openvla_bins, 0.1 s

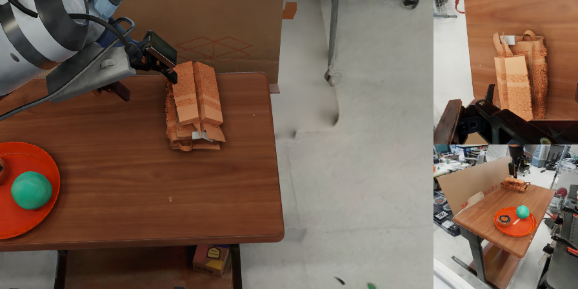R -105 -91 930, 47 44 77, -88 26 39, 90. Camera 884, 0 -51 -86

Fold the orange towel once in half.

128 128 128 128 128 128 255
